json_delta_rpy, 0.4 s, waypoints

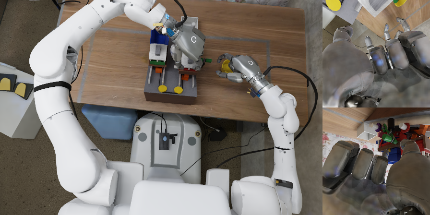R 467 -177 237, 20 53 -83, -98 4 -21, 32, tips -63 -140 236, -59 -181 237, -29 -143 139, -8 -144 134, 11 -149 126. L 415 -34 334, -2 -8 -100, 3 -100 8, 32, tips -65 146 221, -64 187 222, -33 153 124, -12 156 120, 8 161 112. Camera 107 43 1037, 20 2 -98, 8 -100 0

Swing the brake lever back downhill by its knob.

{"right": {"position": {"x": -0.5, "y": -0.7, "z": -1.9}, "rotation": {"roll": 0.0, "pitch": 0.2, "yaw": 0.0}, "grip": 0.36, "thumb": {"thumb_x": 0.2, "thumb_y": -0.4, "thumb_z": -0.1}, "index": {"index_x": 0.2, "index_y": 0.6, "index_z": -0.1}, "little": {"little_x": 0.0, "little_y": -0.1, "little_z": -0.1}}, "left": {"position": {"x": 2.4, "y": 17.2, "z": 24.5}, "rotation": {"roll": 0.2, "pitch": -0.3, "yaw": 0.4}, "grip": 0.36, "thumb": {"thumb_x": 0.0, "thumb_y": 0.1, "thumb_z": 0.0}, "ring": {"ring_x": -0.1, "ring_y": 0.2, "ring_z": -0.3}}}
